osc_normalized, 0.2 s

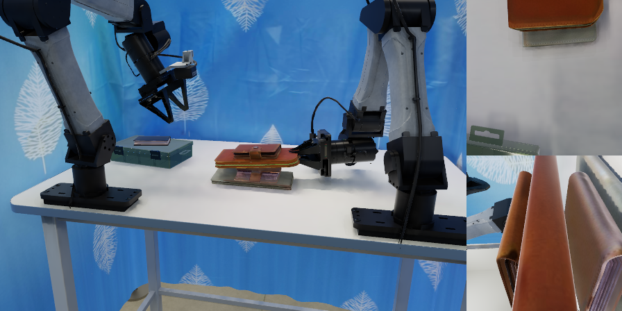R 216 -83 63, -24 97 -7, 1 -7 -100, 13. L 205 193 162, 10 -48 -87, -99 3 -13, 97. Camera -656 -136 320, 94 21 -28, 22 -98 0

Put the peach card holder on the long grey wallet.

[0.003, 0.002, -0.019, 0.004, 0.005, -0.002, 1.00, 0.000, 0.000, 0.000, 0.000, 0.000, 0.000, -1.00]
